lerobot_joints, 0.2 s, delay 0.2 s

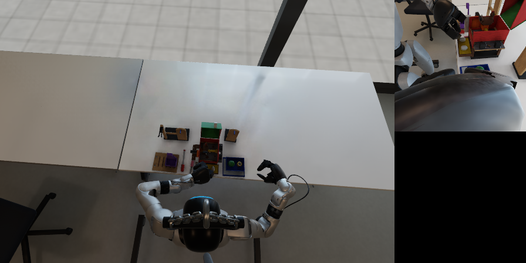R joints 1 -43 -40 -9 -8 21 62, 238 -276 181, 11 86 -49, 99 -13 -2, 13, tips -29 72 132, -26 89 124, -56 39 53. L joints -50 42 -87 -15 82 17 -3, 269 -10 77, 50 0 -86, -2 -100 -1, 25, tips 29 66 128, 30 98 124, 58 42 50. Camera 26 15 1137, 40 1 -92, 3 -100 0
{"right_j1.pos": 0.8, "right_j2.pos": -42.7, "right_j3.pos": -39.6, "right_j4.pos": -9.5, "right_j5.pos": -8.0, "right_j6.pos": 20.9, "right_j7.pos": 62.4, "right_grip.pos": 14, "right_thumb_x.pos": -28.9, "right_thumb_y.pos": 72.0, "right_thumb_z.pos": 132.3, "right_index_x.pos": -26.5, "right_index_y.pos": 89.0, "right_index_z.pos": 123.8, "right_middle_x.pos": -56.1, "right_middle_y.pos": 38.5, "right_middle_z.pos": 53.0, "left_j1.pos": -50.2, "left_j2.pos": 42.5, "left_j3.pos": -86.9, "left_j4.pos": -15.0, "left_j5.pos": 82.1, "left_j6.pos": 17.2, "left_j7.pos": -2.9, "left_grip.pos": 26, "left_thumb_x.pos": 28.9, "left_thumb_y.pos": 65.9, "left_thumb_z.pos": 127.7, "left_index_x.pos": 29.8, "left_index_y.pos": 97.8, "left_index_z.pos": 124.3, "left_middle_x.pos": 58.3, "left_middle_y.pos": 42.5, "left_middle_z.pos": 50.4}

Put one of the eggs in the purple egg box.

{"right_j1.pos": 0.8, "right_j2.pos": -42.7, "right_j3.pos": -39.6, "right_j4.pos": -9.5, "right_j5.pos": -8.0, "right_j6.pos": 20.9, "right_j7.pos": 62.4, "right_grip.pos": 21, "right_thumb_x.pos": -28.9, "right_thumb_y.pos": 72.0, "right_thumb_z.pos": 132.3, "right_index_x.pos": -26.5, "right_index_y.pos": 89.0, "right_index_z.pos": 123.8, "right_middle_x.pos": -56.1, "right_middle_y.pos": 38.5, "right_middle_z.pos": 53.0, "left_j1.pos": -49.8, "left_j2.pos": 42.5, "left_j3.pos": -87.3, "left_j4.pos": -15.2, "left_j5.pos": 82.5, "left_j6.pos": 17.3, "left_j7.pos": -2.5, "left_grip.pos": 33, "left_thumb_x.pos": 28.9, "left_thumb_y.pos": 66.0, "left_thumb_z.pos": 127.7, "left_index_x.pos": 29.7, "left_index_y.pos": 97.6, "left_index_z.pos": 124.3, "left_middle_x.pos": 58.3, "left_middle_y.pos": 42.5, "left_middle_z.pos": 50.4}
